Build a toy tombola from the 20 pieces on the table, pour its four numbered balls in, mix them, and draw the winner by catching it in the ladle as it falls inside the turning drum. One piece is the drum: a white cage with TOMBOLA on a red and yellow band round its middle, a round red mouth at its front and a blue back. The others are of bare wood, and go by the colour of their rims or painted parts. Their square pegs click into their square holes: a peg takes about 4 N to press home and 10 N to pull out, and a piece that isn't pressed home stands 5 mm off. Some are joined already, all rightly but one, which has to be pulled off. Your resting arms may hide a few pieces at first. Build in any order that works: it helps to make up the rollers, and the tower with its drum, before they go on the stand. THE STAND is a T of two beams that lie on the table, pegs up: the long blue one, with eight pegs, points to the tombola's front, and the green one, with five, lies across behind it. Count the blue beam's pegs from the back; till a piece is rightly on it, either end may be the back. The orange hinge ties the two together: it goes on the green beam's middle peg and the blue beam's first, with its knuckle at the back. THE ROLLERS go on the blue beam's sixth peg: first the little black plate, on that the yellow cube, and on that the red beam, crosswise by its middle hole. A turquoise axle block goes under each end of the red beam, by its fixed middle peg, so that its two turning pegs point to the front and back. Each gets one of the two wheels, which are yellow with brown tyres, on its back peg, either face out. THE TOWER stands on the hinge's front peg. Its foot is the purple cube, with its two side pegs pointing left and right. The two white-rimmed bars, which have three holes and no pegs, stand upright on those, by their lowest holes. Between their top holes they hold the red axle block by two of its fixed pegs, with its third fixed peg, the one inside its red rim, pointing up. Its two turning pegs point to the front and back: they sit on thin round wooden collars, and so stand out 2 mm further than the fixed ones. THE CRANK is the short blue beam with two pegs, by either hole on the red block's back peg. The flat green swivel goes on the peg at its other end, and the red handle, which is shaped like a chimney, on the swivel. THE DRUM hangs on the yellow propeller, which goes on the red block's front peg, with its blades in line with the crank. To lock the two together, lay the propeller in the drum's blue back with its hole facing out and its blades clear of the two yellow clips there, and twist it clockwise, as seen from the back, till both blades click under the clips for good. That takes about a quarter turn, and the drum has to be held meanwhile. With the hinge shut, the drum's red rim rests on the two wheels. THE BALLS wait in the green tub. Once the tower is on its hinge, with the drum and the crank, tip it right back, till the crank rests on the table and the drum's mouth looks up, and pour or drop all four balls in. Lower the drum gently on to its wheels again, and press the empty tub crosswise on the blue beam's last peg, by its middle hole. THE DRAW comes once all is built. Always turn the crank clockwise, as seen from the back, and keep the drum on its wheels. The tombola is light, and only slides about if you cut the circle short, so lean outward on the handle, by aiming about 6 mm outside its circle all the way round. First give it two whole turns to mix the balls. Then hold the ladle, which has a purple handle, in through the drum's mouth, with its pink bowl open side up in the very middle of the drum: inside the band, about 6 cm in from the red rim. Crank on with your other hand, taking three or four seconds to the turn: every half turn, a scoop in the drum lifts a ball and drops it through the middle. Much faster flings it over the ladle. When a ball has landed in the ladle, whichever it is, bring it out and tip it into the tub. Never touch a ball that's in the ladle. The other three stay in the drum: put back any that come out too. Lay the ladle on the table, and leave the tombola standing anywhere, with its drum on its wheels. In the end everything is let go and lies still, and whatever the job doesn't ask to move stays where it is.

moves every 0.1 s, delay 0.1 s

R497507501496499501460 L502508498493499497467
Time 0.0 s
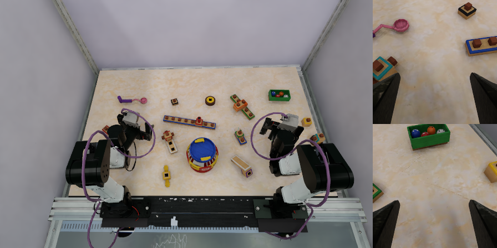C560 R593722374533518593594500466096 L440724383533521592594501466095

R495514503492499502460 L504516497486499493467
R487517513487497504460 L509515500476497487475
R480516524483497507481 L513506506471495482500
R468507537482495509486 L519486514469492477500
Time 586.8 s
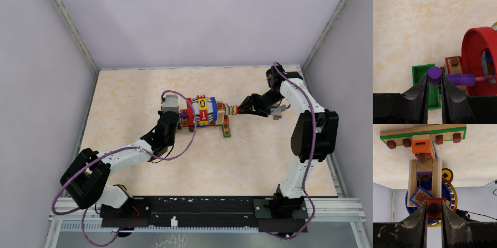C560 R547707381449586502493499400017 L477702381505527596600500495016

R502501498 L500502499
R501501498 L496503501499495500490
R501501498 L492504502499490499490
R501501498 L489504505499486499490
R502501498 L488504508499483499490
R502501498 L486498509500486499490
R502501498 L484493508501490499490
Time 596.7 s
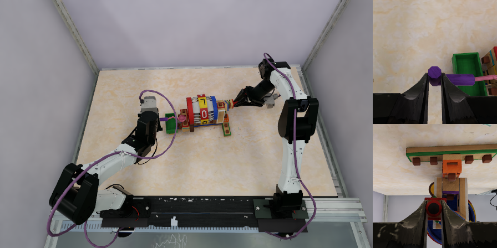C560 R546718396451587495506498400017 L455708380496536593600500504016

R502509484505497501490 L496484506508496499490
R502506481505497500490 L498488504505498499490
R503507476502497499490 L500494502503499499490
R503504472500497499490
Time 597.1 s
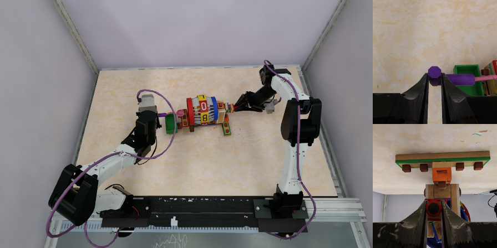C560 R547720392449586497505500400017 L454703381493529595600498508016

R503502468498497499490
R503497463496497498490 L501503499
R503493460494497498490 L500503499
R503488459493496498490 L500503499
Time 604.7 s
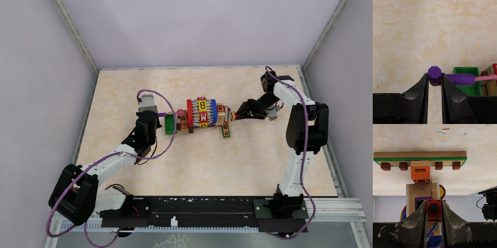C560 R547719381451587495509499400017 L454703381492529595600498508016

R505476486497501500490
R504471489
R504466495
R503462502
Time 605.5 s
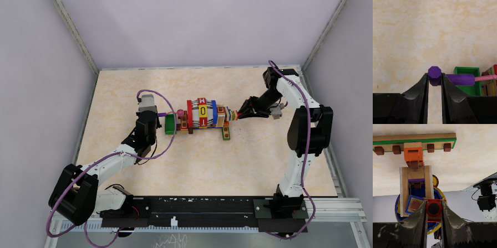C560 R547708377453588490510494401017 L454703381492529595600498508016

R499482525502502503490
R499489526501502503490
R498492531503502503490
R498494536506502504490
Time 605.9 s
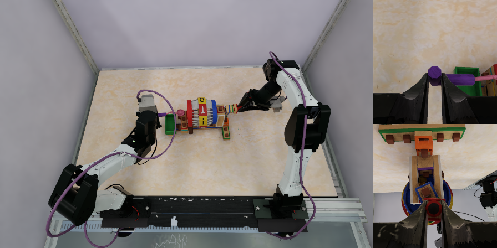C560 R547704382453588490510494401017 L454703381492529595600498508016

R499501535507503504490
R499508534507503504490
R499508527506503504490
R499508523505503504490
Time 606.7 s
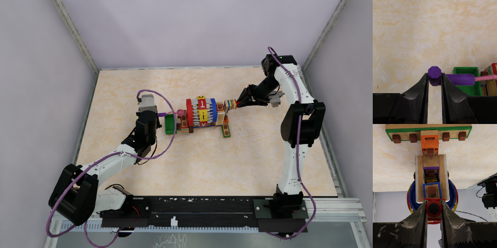C560 R547704387453588490512495401017 L454703381492529595600498508016

R499507520504504503490
R500507520504504503490
R500507520504503503490
R500506518504503502490
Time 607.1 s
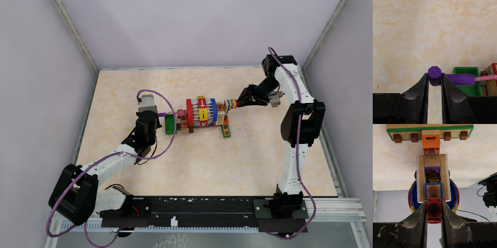C560 R547704388451587491511496401017 L454703381492529595600498508016

R500505512503502500490
R501502504
R501496498
R501494495
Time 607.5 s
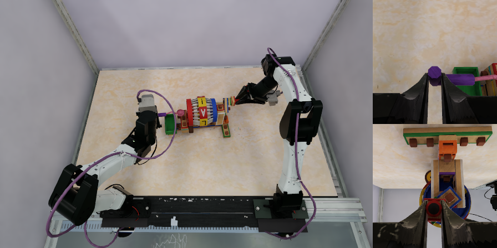C560 R546707394450586495509500400017 L454703381492529595600498508016

R501494494
R501494495
R501494496
R501494495
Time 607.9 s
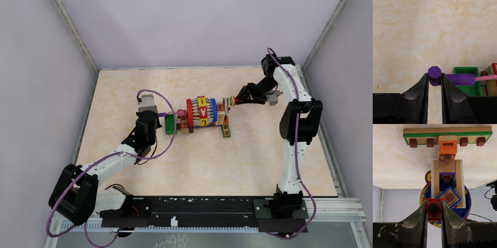C560 R546707394450586495508499400017 L454703381492529595600498508016

R501494496
R501494496
R501494496
R501495496
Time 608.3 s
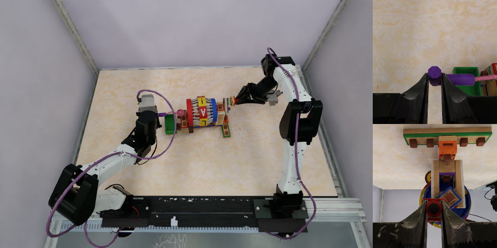C560 R546707394451587496508500400017 L454703381492529595600498508016

R501495496
R501497497
R501499499
hold
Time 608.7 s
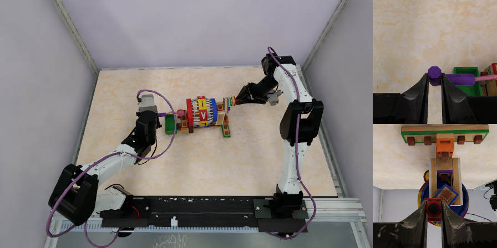C560 R546706392451587495509499400017 L454703381492529595600498508016

hold
hold
hold
hold
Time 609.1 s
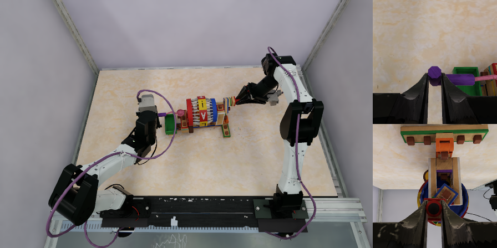C560 R546706392451587495509499400017 L454703381492529595600498508016

R500500500 L502499499501498500490
L504499498501495501490
L513498498502495500490
L520497499502494500490
L524497501502495500490
L526497502501495500490
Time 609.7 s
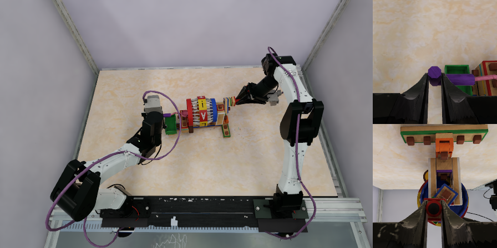C560 R546706392451587495509499400017 L460703381493529595600499508016

L525499502501495500490
L525499502500495500490
R499500499 L523502501500496501490
R499500498499500500490 L521502501499497502490
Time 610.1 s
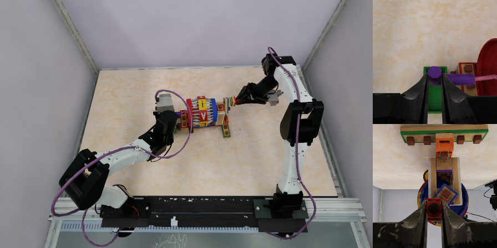C560 R546706392451587495508499400017 L473702382493528596600497508016

R500497500 L513503500499497502490
R500494502499499501490 L507502500499498502490
R499500509501499501490 L500503499499497502490
R499507516502500501490 L496503499499497502490
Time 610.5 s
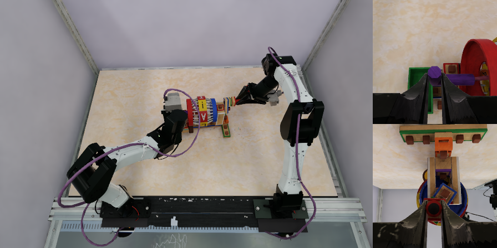C560 R546705392451587495509499400017 L478702383494527596600497507016

R498517522504501501490 L495504498499497503490
R497524525504501501490 L495504498499498503490
R497530523504501501490 L495504498499498503490
R498536521503501501490 L495504498499498503490
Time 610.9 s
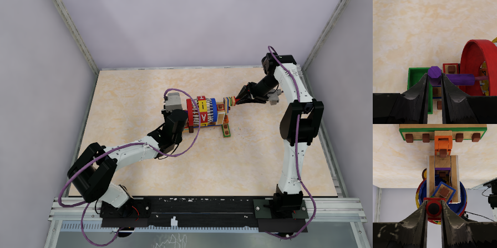C560 R546705393451587495510500401017 L478702383494527596600497507016

R499539515 L495504498499498502490
R500541509 L496504498
R501539501 L498503498
R502535495 L499503499
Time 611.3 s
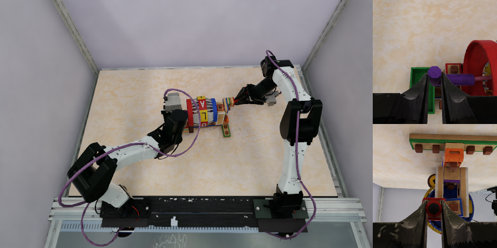C560 R546712395449586499510504401017 L477702383492527596600498509016

R502525491499501498490 L499503499
R503514490501501499490 L499502500
R503504496504501498490
R503502497504501498490
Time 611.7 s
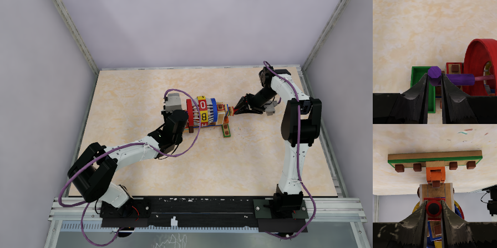C560 R546720388449586493510498400017 L477702382491528596600499509016

R503500498502501498490
R503499498
R503499500
R502499502
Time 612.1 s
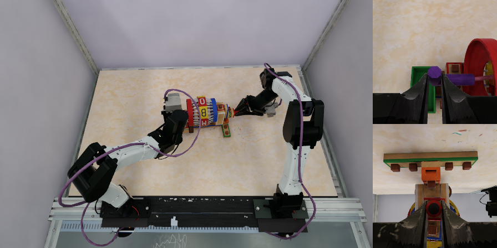C560 R546720386449586493510498400017 L477702382491528596600499509016

R502499504
R502499505
R502499505
R502499505
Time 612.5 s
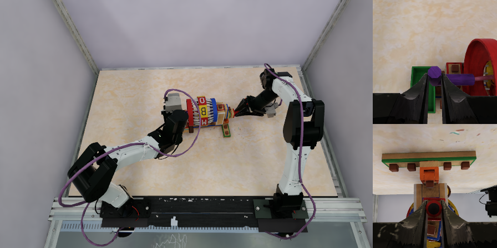C560 R547720386449586493510498400017 L477702382491528596600499509016

R502499505
R502500505
R502500504
R502500504
R501500504
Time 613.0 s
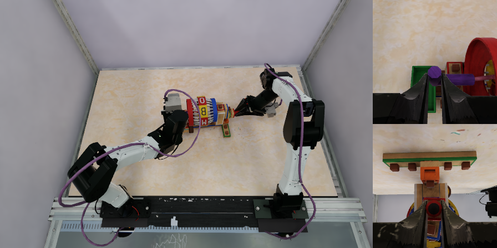C560 R547720386449586494510499400017 L477703382491528596600499509016

R501500503
R501500503
R501500502
hold
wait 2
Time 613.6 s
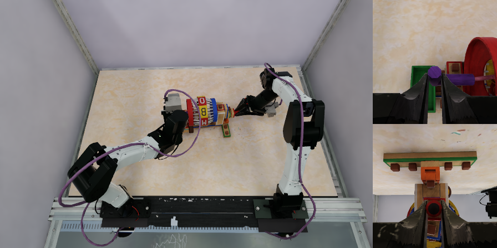C560 R547720386450586494510499400017 L477703382492528596600499509016

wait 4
R500502499 L500500500
R501504498502499500490 L499501500500499501490
R501502491
R501501484500499500490 L499500501
R502496477497499500490
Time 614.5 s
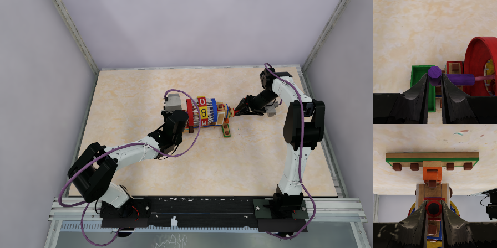C560 R547720387450587496509501400017 L477703382492528596600499509016

R502492473495499500490
R502487473495499501490
R501483473494499501490
R500478476494499502490
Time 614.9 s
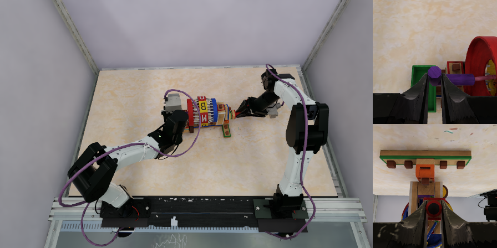C560 R548718383452588497509502400017 L477703382492528596600499509016

R499476481494499502490
R498475486495499503490 L499498501
R498474491495499503490 L500498501
R497474496497499503490 L500498501
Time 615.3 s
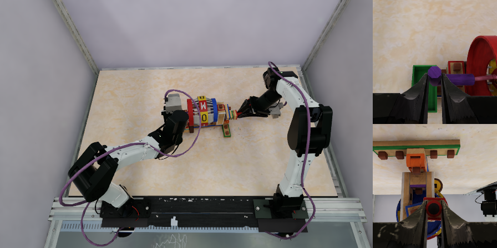C560 R548712380453588494509499400017 L477703382491528595600500510016

R497474500497499503490 L500498501
R496479504497499503490 L501498501
R495485506496499503490 L501498501
R494493507493499503490 L501498501
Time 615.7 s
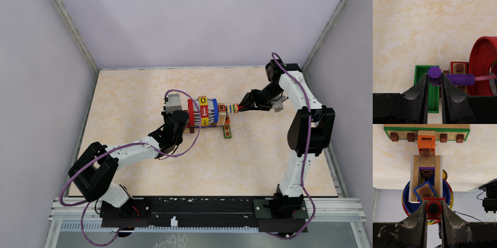C560 R548703383453588498509503400017 L477704382491528595600500510016

R492499509492499504490 L501498501
R492501513493499505490 L501497501
R492503514495499505490 L501497500
R492506513496499505490 L501498501
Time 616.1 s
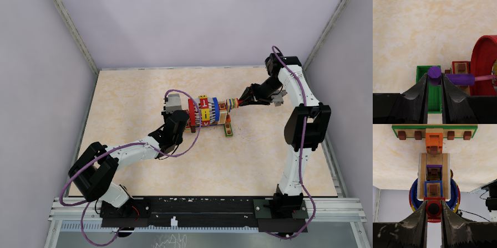C560 R549701388454589498509502400017 L477703382491528595600500510016

R491508513497499505490
R491510509496499505490
R491511508496499505490
R491513504496499506490
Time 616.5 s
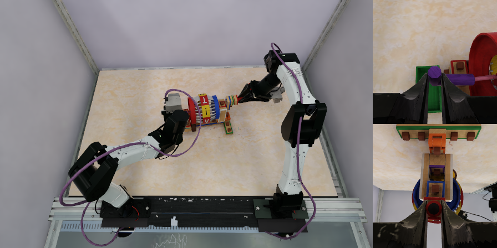C560 R549702392455589498509503400017 L477703383491528596600499510016

R491513502495499506490
R491512500496499506490
R491512500496499506490
R491512500496499506490
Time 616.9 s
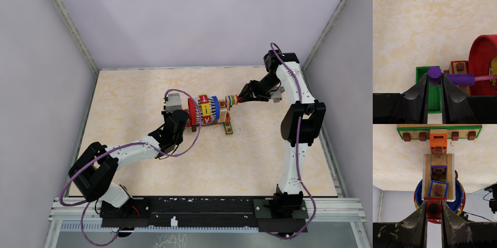C560 R548703393455589498509502400017 L477703383491528596600499510016

R491512500496499506490
R491512500496499506490
R492511500496499505490
R492511500496499505490
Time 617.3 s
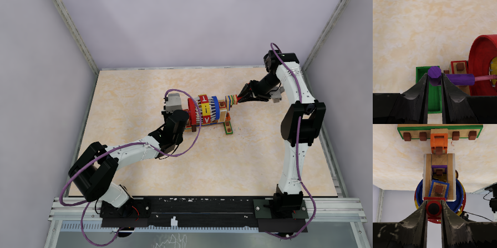C560 R548703393454589498509503400017 L477703383491528596600499510016

R493509498496499503490
R495507496496499501490
R497505494496499500490
R497503493497499499490
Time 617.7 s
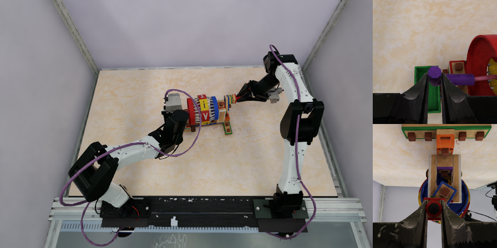C560 R547705395450586498509503400017 L477703383491528596600499510016

R498502493497499499490
R499502493497499498490
R499501494497499498490
R500501494498499498490
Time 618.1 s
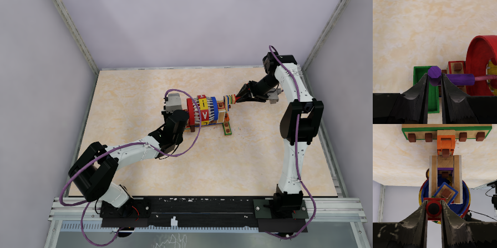C560 R547705395449586498509502400017 L477703383491528596600499510016

R500500495
R501500496
R502500498
R503500498
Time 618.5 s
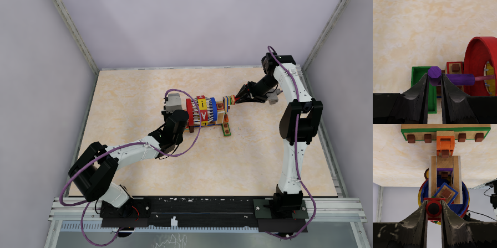C560 R546705394449586496510501400017 L477703383491528596600499510016

R502500498
R502500498
R502500498
R502499498
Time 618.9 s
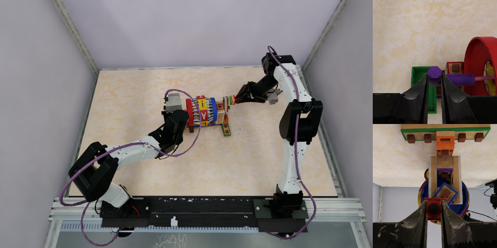C560 R546706394450586496510501400017 L477703383491528596600499510016

R502500499
R502499499
R502499500
R502499500
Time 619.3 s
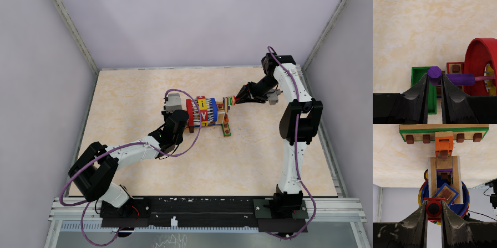C560 R546706393450586495510500400017 L477703383491528596600499510016

hold
hold
hold
hold
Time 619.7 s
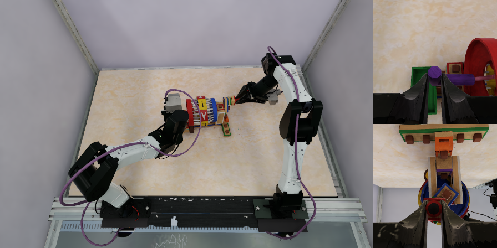C560 R546706393450586495509500400017 L477703383491528596600499510016

hold
hold
hold
hold
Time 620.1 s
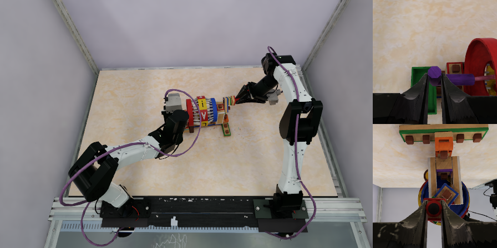C560 R546706393450586495509500400017 L477703383491528596600499510016

hold
hold
R500498500
R500498500
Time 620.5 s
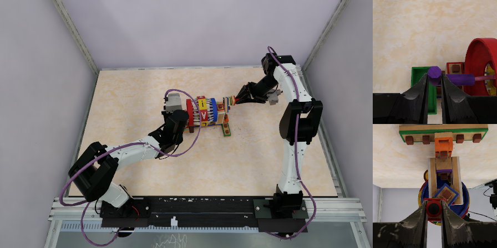C560 R546706393450587495510500400017 L477703383491528596600499510016

R500498501
R500498501
R500498501
R500498501
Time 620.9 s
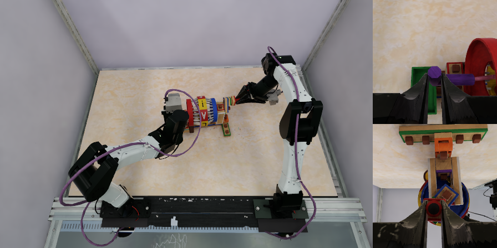C560 R546706393450587495510500400017 L477703383491528596600499510016

R500498501
R500498501
R500498501
R500498501
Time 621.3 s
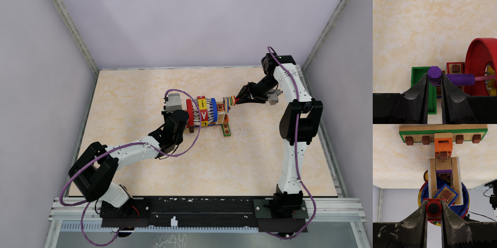C560 R546706393450587495510500400017 L477703383491528596600499510016

R500498501
R500498501
hold
R500498501
